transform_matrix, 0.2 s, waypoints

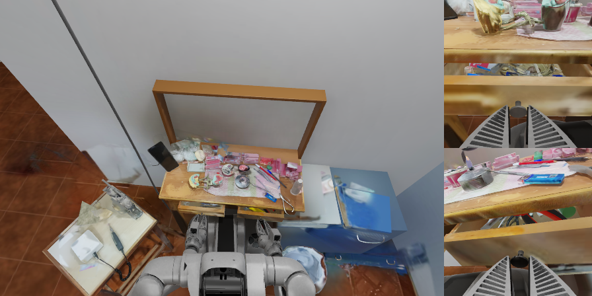R 317 -194 -62, 85 17 -50, 4 -97 -26, 25. L 347 138 -62, 85 -9 -53, -10 -99 1, 24. Camera -130 -16 1334, 56 2 -83, 1 -100 -2
right matrix: 0.529 0.045 0.847 0.317 -0.195 -0.966 0.173 -0.194 0.826 -0.257 -0.502 -0.062; gripper: 0.025
left matrix: 0.523 -0.104 0.846 0.347 -0.048 -0.995 -0.093 0.138 0.851 0.008 -0.525 -0.062; gripper: 0.024

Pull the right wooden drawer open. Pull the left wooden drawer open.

right matrix: 0.538 0.046 0.841 0.258 -0.195 -0.965 0.177 -0.188 0.820 -0.260 -0.510 -0.063; gripper: 0.018
left matrix: 0.529 -0.099 0.843 0.286 -0.054 -0.995 -0.084 0.145 0.847 -0.001 -0.532 -0.063; gripper: 0.018
